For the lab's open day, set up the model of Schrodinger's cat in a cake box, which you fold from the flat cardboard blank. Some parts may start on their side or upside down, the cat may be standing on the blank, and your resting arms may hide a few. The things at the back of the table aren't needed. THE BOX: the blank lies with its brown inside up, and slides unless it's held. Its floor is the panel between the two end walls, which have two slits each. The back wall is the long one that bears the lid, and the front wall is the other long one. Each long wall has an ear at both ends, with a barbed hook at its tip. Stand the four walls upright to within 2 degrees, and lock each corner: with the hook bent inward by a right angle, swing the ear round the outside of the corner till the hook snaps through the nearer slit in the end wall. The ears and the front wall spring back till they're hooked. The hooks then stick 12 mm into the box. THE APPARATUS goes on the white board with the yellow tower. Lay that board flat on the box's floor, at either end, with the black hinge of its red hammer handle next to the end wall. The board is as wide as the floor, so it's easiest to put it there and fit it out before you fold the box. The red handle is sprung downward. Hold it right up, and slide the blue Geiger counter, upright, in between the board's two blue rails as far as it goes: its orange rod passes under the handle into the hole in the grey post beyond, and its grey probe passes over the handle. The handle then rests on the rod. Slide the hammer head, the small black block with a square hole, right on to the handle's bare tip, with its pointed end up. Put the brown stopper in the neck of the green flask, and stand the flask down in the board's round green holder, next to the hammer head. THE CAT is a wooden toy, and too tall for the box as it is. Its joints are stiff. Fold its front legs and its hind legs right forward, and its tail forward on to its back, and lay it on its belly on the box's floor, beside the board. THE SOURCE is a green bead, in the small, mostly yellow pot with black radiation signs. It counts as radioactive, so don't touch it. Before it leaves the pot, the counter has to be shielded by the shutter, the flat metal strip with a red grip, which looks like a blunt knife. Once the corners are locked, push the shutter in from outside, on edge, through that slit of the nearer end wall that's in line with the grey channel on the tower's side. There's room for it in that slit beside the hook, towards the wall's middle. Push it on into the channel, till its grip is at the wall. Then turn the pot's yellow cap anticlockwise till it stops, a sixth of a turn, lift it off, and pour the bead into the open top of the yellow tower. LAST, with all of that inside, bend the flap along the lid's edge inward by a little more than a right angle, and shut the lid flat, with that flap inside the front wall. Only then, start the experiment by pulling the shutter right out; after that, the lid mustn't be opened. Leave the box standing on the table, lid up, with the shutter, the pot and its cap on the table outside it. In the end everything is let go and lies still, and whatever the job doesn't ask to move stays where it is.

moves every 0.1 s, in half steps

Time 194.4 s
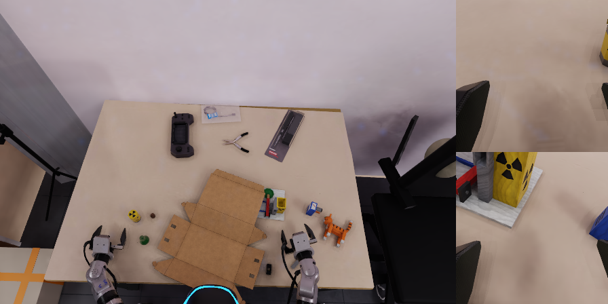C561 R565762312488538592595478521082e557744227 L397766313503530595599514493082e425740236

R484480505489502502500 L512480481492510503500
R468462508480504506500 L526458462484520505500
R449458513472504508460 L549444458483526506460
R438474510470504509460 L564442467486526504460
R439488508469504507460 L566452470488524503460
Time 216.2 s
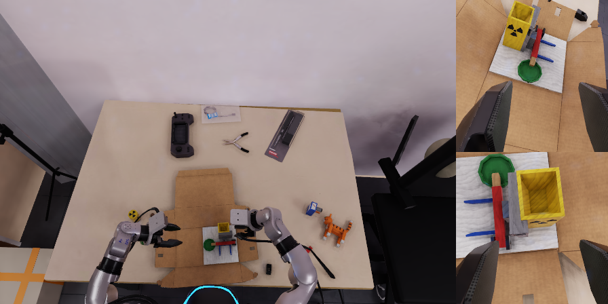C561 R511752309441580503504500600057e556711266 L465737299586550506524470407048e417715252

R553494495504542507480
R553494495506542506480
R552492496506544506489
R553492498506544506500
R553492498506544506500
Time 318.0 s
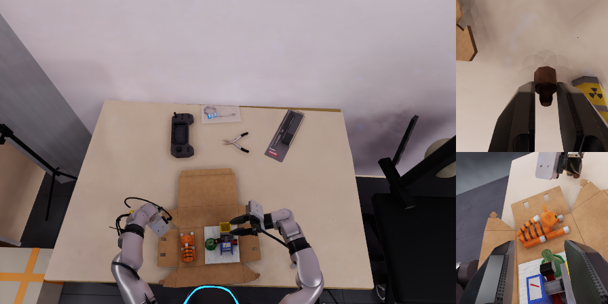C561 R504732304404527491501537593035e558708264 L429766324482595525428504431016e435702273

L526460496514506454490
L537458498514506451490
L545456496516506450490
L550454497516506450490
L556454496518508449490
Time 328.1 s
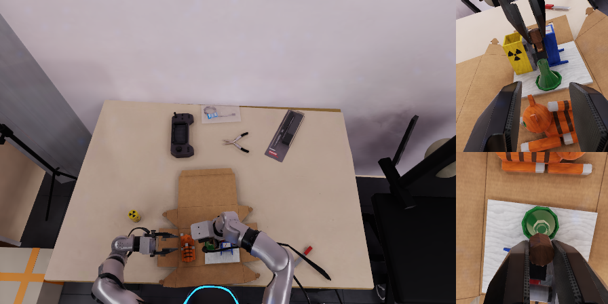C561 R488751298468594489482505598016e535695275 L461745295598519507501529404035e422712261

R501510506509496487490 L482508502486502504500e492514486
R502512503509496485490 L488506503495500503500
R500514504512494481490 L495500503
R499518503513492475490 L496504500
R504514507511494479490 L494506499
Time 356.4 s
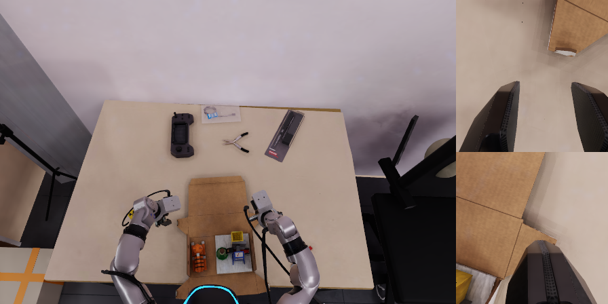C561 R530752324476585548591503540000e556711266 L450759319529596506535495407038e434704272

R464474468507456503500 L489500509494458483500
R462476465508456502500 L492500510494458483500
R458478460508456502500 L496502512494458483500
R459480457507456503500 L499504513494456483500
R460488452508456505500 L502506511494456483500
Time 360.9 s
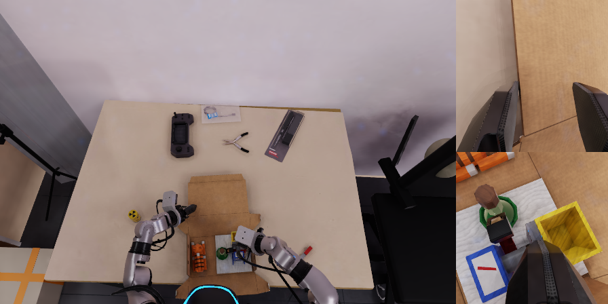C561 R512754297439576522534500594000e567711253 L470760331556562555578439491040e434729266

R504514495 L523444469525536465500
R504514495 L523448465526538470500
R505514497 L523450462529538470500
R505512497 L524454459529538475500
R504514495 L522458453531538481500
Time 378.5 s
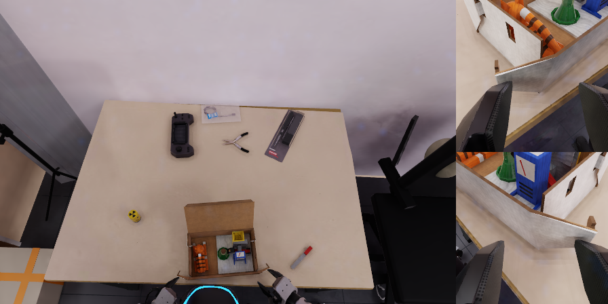C561 R533759271434543562568500573050e573700228 L468758266555542572579502439048e436723191

R489498535 L504502533
R486498535 L506502532
R484498531 L511502529e473524533
R480498529 L516502525e475522535
R479498523 L519502519
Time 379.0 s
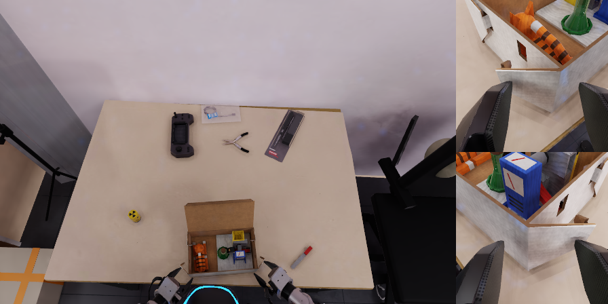C561 R530759277434543562569501573050e573702229 L469758273554543572579502439049e432729197

R481498519 L519500516
R480496513 L520502509
R479496508 L521502503
R477494505 L522500501
R476494503 L523500502e489506516
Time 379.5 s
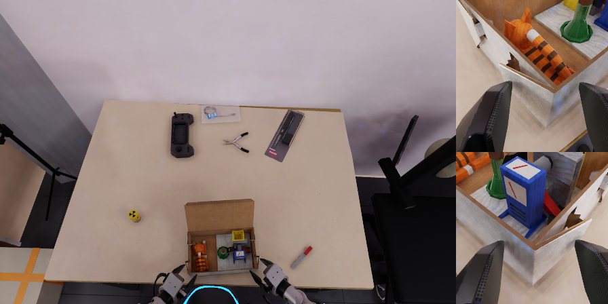C561 R527759279435544562570502571050e574704229 L472758275553543573580501441049e431733201

R479494504 L520498502e489504516
R479492504 L522496501
R478492502 L525494499
R478492502504496500500 L525492499500504496500
R478492499504494502500 L523492495500504493500
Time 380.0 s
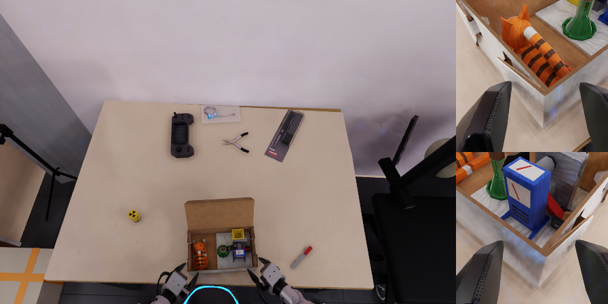C561 R525760280438545564572500570051e574705229 L473759277550545574582504443050e427732205

R482490497504492502500 L522490493499506491500e499504503
R482490497503492505500 L521490492499508491500
R483490496503492505500 L521490492500508493500
R487492499504494502500 L514490496502506496500
R488492500504494502500 L512490497502506496500
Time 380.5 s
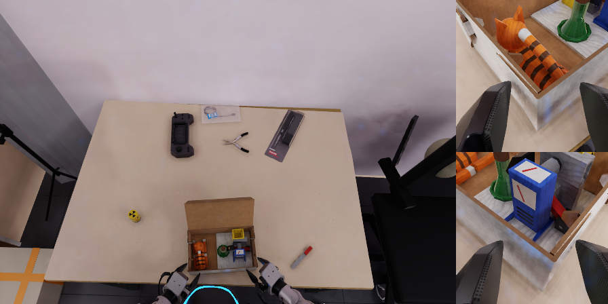C561 R524760280437545563571501571051e574705229 L475759276551544574581502442050e427733205

R489492497504496502500 L512490497500506496500
R489492497502496503500 L512490497500506496500
R489492497502496503500 L511490495500504496500
R489492497503496505500 L511490495501504494500
R489492497503496505500 L512490497501504494500e510506494
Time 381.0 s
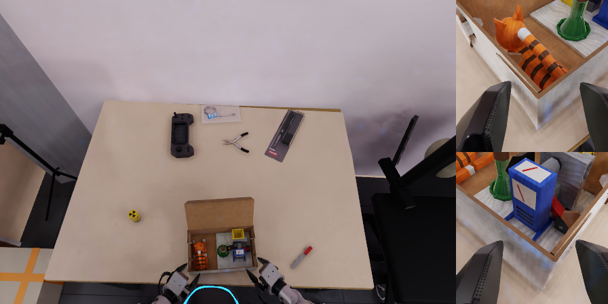C561 R524760280437545563571500571051e574706229 L475759276551544573581502442050e425732206

R489492497502496503500 L512490497501504494500e514510492
R489492497500496504500 L512490497502504496500
R488492496500494504500 L510490496502506499500
R488492496500494504500 L510490496
R486492497501494506500 L511490495e504502495
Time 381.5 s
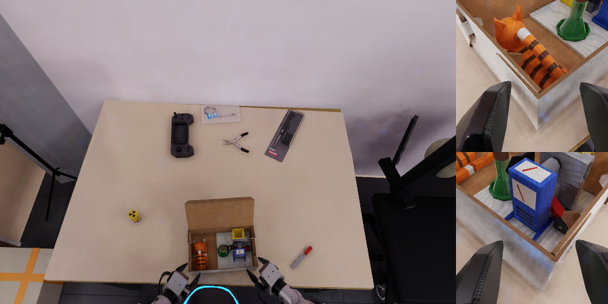C561 R524760280437545564571499570051e574706229 L475759276552544573581502441050e426732206

R487492499501496506500 L510490496e509504492
R489492497501496506500 L510490496e507504493
R489492497500496504500 L510490496
R489492497500496504500 L510490496503504498500
R488492496500496504500 L510490496
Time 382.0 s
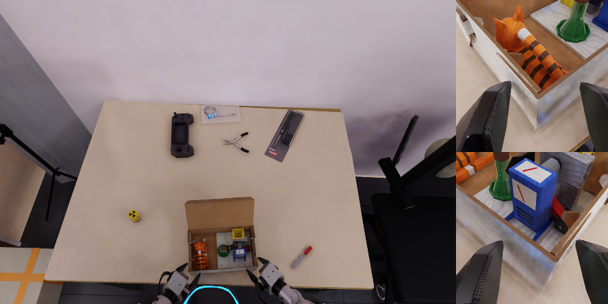C561 R524760280437545564571499570051e574705229 L475759277552544573581501442050e426732205

R516492495500496504500 L482490490503504498500
R542492495500496504500 L454490486502504496500
R567492498 L427492489
R584496506 L405502503503494505500
R588500509500520500500 L428506505503494508500
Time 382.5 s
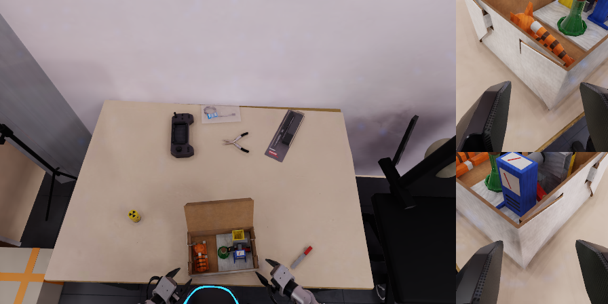C561 R533759278433543561568501573051e573702229 L467757272558541571578498438050e425723200

R590502512497534499500 L454506510503494508500
R588504513493544500482 L473510510501494506500e488488507
R588506516492548498482 L475514506499492506500e486488508
R583506516491550496490 L477514505497492507500
R578508515491550496500 L477516505496490505500
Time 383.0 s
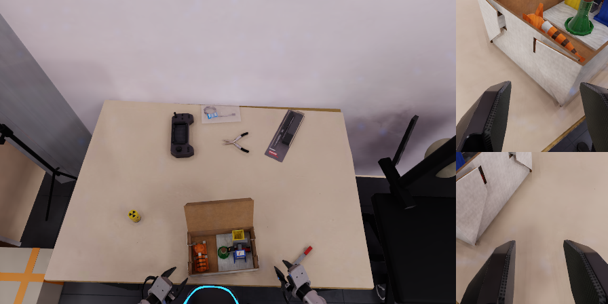C561 R549759280453546575586505551034e573699228 L465757273557541571578499438050e424721200

R572508514491550496500 L482512504497494507500
R567508510489552497500 L486508504
R565508509489552497500 L492504503
R561510507488550496500 L496502500
R556512507488550496500
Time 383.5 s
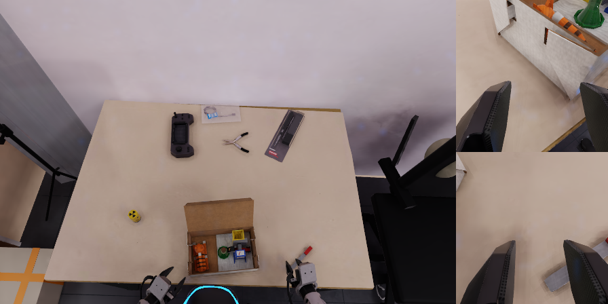C561 R560761283480552583598508519034e572697229 L463758273554543572580500440050e423720201

R554510507488550496500
R550508509489550497500 Le489490509
R549508507489550497500 Le489490509
R546508506488548496500
R543508504488548496500
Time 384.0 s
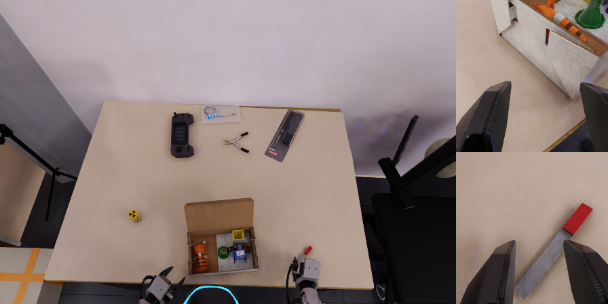C561 R568762285509558581598507484034e572697230 L463758273554543572580501440050e422719202

R538510504487548499500
R533510503487550499500
R528508504489550497500
R523508502488548496500
R518506503488548496500 Le492490510
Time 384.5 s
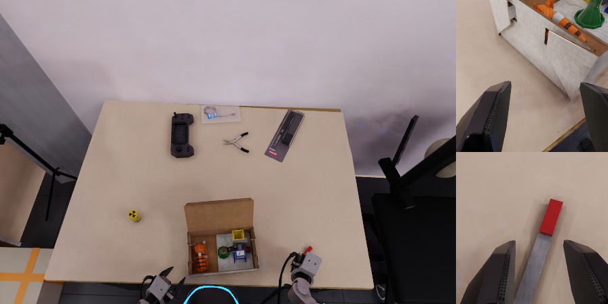C561 R572764287534564569587505451034e573703230 L463758273554543572580501440050e422719202

R515506502486548497500 Le490490511
R508506502488546496500
R506504501488544496500
R509502499492532495500
R514498496494520494500e498528501
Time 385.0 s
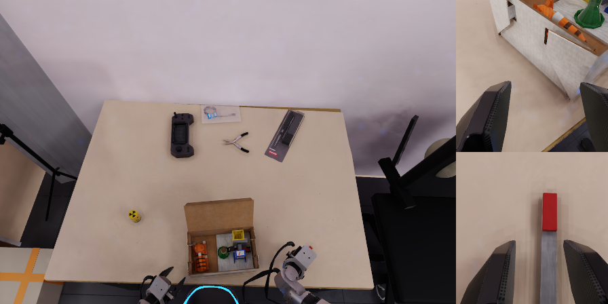C561 R570765288551568552571501429034e573714234 L463758273554543572580501440050e421718203

R516496495497510495500e499514494
R510494501
R511488507
R509492504
R508494502
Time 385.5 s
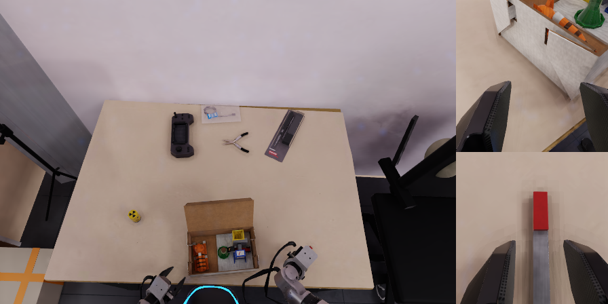C561 R571765288553569550568500427034e573715233 L463758273554543572580501440050e421718203

R506496501
R503498501
hold
hold
hold
R513512509
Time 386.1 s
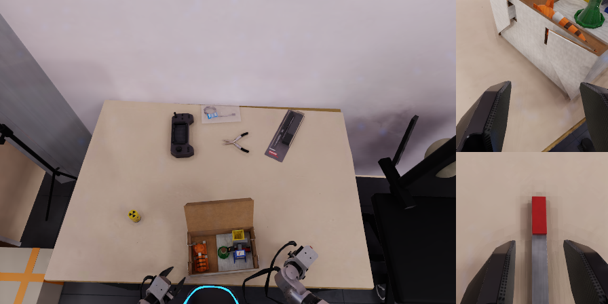C561 R572765288554568549568499427034e573716233 L463758273554543572580501440050e421718203

R521520515500502500500
R523524518
R518520514
R514518510
R510516508e495524496
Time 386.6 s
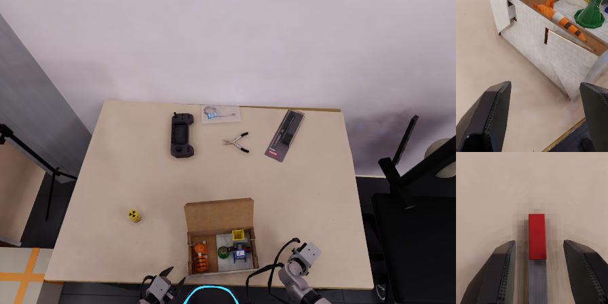C561 R577769291555567549567499426034e572718234 L463758273554543572580501440050e421718203

R507516507e494528494
R510510513
R513502518
R510508513500502500500
R505504511
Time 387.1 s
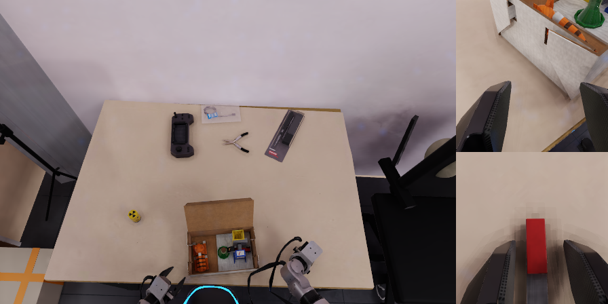C561 R579772293555568548566499425034e572722233 L463758273554543572580501440050e421718203

R501502506e495516496
Re497512492
R499496503503498501472
R498498504501498502472
R498498504503498501485
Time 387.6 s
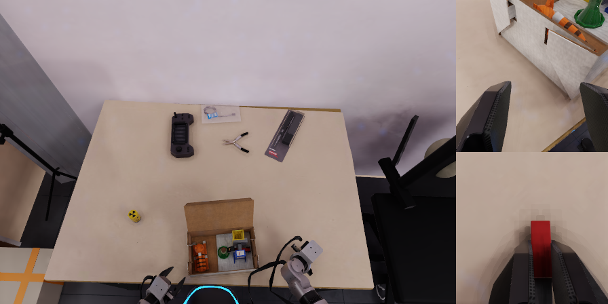C561 R579772293555568548567499425013e571723233 L463758273554543572580501440050e421718203

R497498502501500502494
R498498501500500500494
R498500501500500500494
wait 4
R496488500500490500490
R493478500500480500490
R485482498501468502490
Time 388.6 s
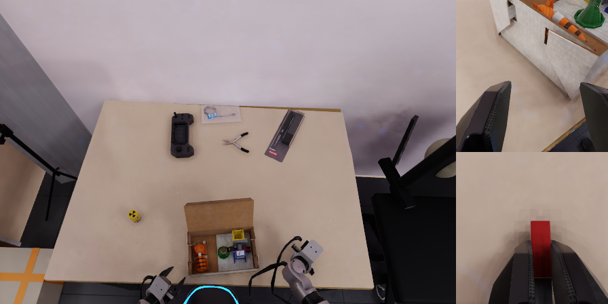C561 R579769294552567553572498431013e572720231 L463758273554543572580501440050e421718203

R476492499499462503490e507474474
R474498500499458503490e505478474
R476496503501454502490
R478490507502452499490
R476494503502454499490
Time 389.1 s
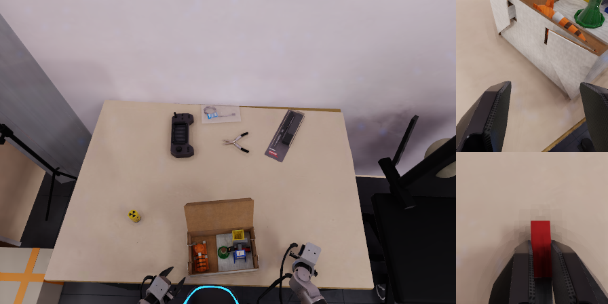C561 R575769293534568564589499454013e574714227 L463758273554543572580501440050e421718203

R475498501501454502490
R477500500501454502490
R481498500502454499490
R483500499502456499490e499488491
R483502499502456499490e500492493
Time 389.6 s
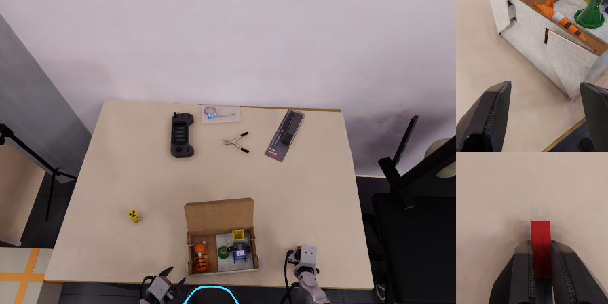C561 R568769293506568573600501491013e574708226 L463758273554543572580501440050e421718203

R483502499500456500490
R485502498499456498490
R484508493499456498490
R486510492499458498490
R487510494499460498490
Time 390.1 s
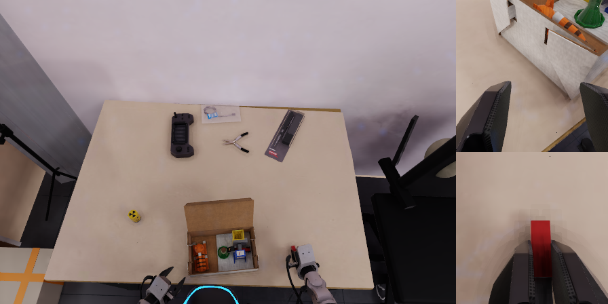C561 R564769293481567572597501525013e574708226 L463758273554543572580501440050e421718203

R493518493497474499490
R499526491497486499490
R504522491
R505514492
R506506494496502498516
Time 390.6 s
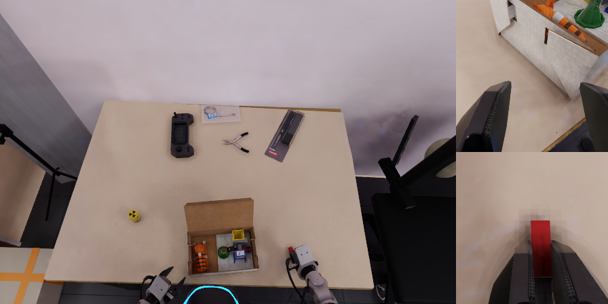C561 R562772293474567570594500535014e574711226 L463758273554543572580501440050e421718203

R505504497497502499516
R505504497497502499513
R505502497
R504504495
R503502498
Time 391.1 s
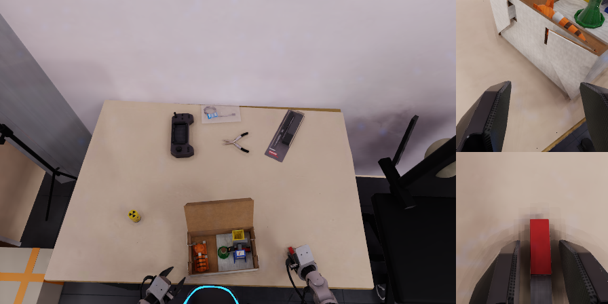C561 R563772292474568569594500535027e574710226 L463758273554543572580501440050e421718203

hold
R500496500485500495500
R499490503472500489500
R497488499459502488500
R496492493455502488500
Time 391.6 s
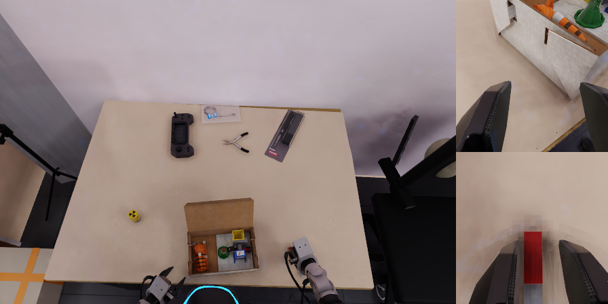C561 R563769294478576561593498536027e574707230 L463758273554543572580501440050e421718203

R500498488451502486500
R500500486450502484500
R504506481447504483500
R511506479448504481500
R513506480450504480500
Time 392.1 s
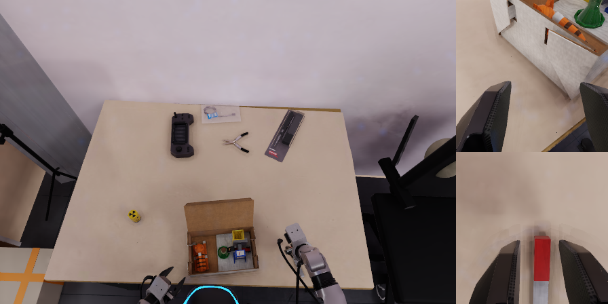C561 R560766295487594530593501537027e571710243 L463758273554543572580501440050e421718203

R514504482450504480500
R514504484451504481500
R515502486451504479500
R516502488453502478500
R517500489453502478500
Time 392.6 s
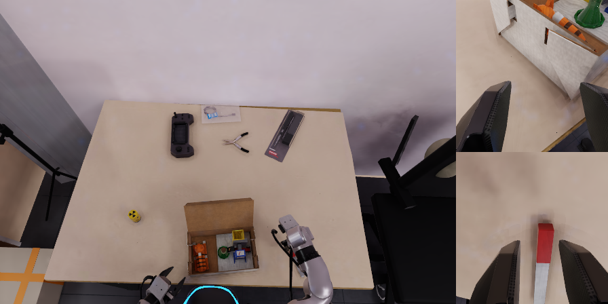C561 R560765295498600497593502537027e562708260 L463758273554543572580501440050e421718203

R520500490453502478500
R522496493455502476500
R523494495471502480500
R525492499488502484500
R519492500499502491500
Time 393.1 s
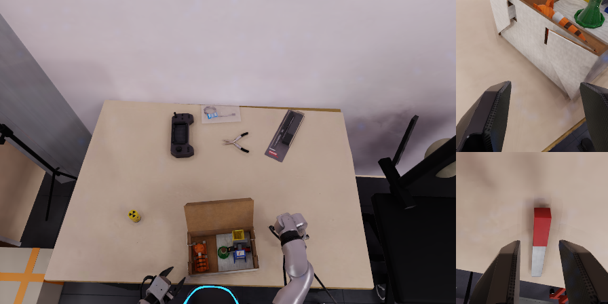C561 R562765293508596474593502536027e551707270 L463758273554543572580501440050e421718203

R509492506
R505492508
R504492507
R504494507
R500496504
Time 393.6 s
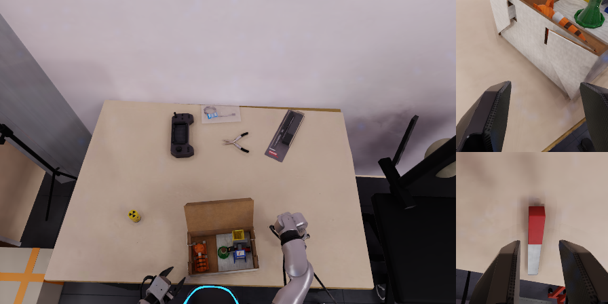C561 R562765294510596475593500536027e551706270 L463758273554543572580501440050e421718203

hold
hold
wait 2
R497512499506502501500
R496520500509502504500
R490524499510504508500
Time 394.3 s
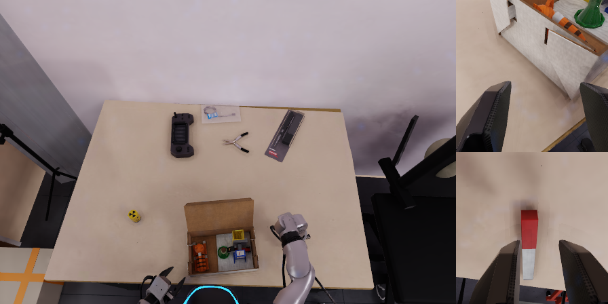C561 R563766294511597478593497536027e552707269 L463758273554543572580501440050e421718203

R487520499507502507500
R492518498503502505500
R493518497
R495520496
R494520494
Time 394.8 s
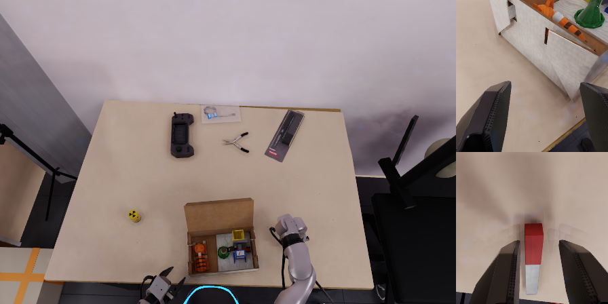C561 R563770294510597480594498535027e553710268 L463758273554543572580501440050e421718203

R495514496
R493508497
R494504499500500504478
R493504497500500504478
R495504496500500504489
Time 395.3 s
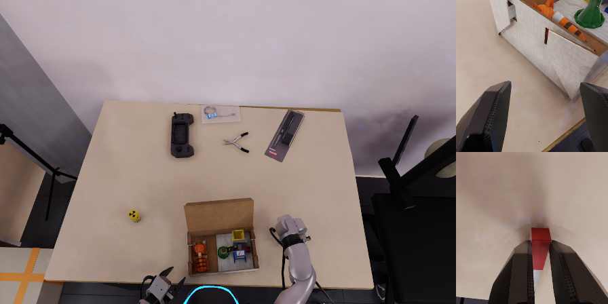C561 R563771294510598481594498535013e553710268 L463758273554543572580501440050e421718203

R495504496498500504494
R495504496498500504494
R497504495498500501494
R496504498
R496504498
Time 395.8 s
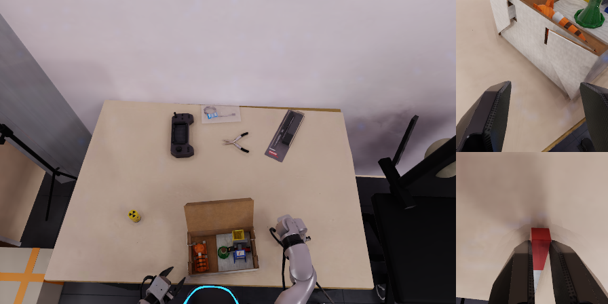C561 R563771294509598481594498535013e554710268 L463758273554543572580501440050e421718203

R498504497
R498504497
R498504497
R498504497
R498504497
R498504497
R498490497499502503490 L475486506504504495500
R499476498500504504490 L448472511507508493500
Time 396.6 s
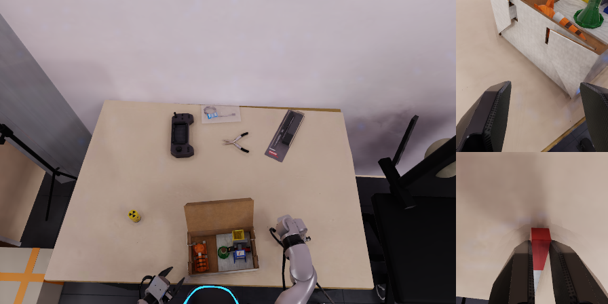C561 R562770293508598481594499535013e554710267 L461757273556542571579500438050e420717203

R499466498501504506490 L427462519509508492500
R502466503508510509490 L475454528514510489460
R499472506511516517490 L522450531516512488460
R495476508512516519490 L549456526514512489463
R495480508512516519490 L564468516510510489482
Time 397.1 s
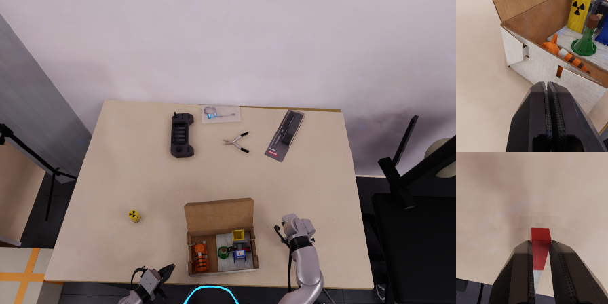C561 R562765293497599485596507526013e558706265 L461748278565531569573500432001e418716207

R496480509513516518490 L574480513506508491500
R496482509514516519490 L583484512505510492500
R495486508511512514490 L559494503502508496500
R495486508511512514490 L559500501501506497500
R496484509512514516490 L568500503503504498500e500538545
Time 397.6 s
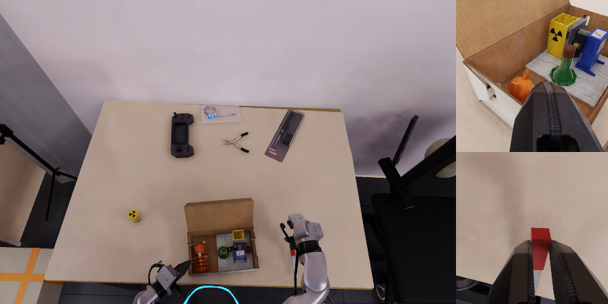C561 R562762294484598493597517517013e561705262 L475745281570524567570499428000e417723214

R496482509514518519490e514484484 L585496504505506497500e505554558
R498486508511512514490e508484490 L558504495
R495488508511514517490 L560508493497504499500
R496488509513518520490 L568506495500504500500
R499486510514518519490 L567500498503506501500
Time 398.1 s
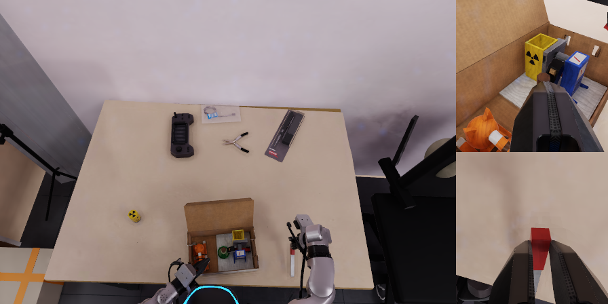C561 R562761294473596502596527508013e563704259 L489744282572520566568499427000e420734224

R497482514517520523490 L567508494501506502500
R495480515519522526490 L572508495503506501500
R496484512514518519490 L556504496
R496484512515518521490 L552512496
R495484515515518521490 L552510500502502503500e537526541
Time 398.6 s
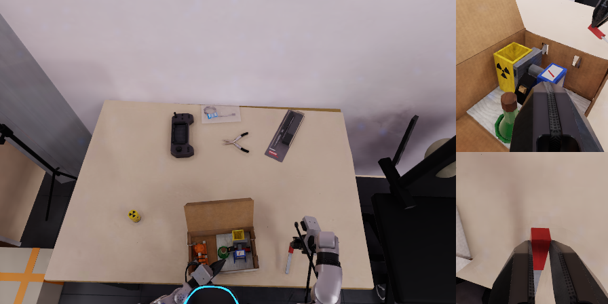C561 R561759295459590516591542496013e567705254 L503745282574518564566499425000e429745232

R499484513515518521490 L554502499e538524542
R496480517518520522490 L528508496
R496480517521524527490 L512504497
R496478519524526530490
R492476521525526532490 L504496502
